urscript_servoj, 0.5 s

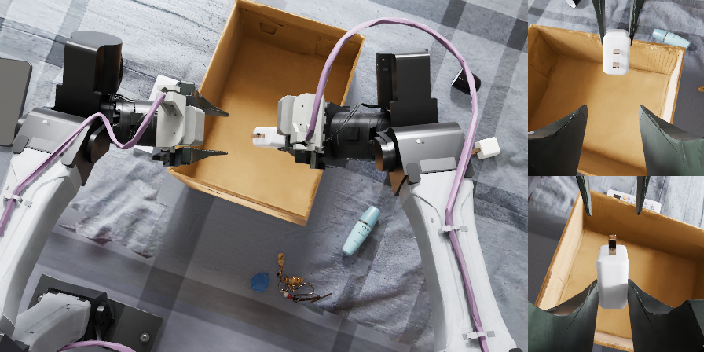R joints 26 108 95 -51 -59 -70, 331 51 210, -16 87 -46, 95 26 16, 26. L joints 6 78 57 -34 67 61, 310 136 208, 32 -89 -33, -95 -29 -14, 49. Camera 140 13 965, 17 6 -98, 33 -94 0
servoj([0.4480, 1.8879, 1.6659, -0.8895, -1.0326, -1.2301]) # right
rq_move(179) # right
servoj([0.1027, 1.3528, 0.9924, -0.6003, 1.1643, 1.0696]) # left
rq_move(112) # left

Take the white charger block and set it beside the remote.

servoj([0.4493, 1.8939, 1.6710, -0.8901, -1.0277, -1.2233]) # right
rq_move(255) # right
servoj([0.0990, 1.3439, 0.9879, -0.6004, 1.1780, 1.0696]) # left
rq_move(113) # left
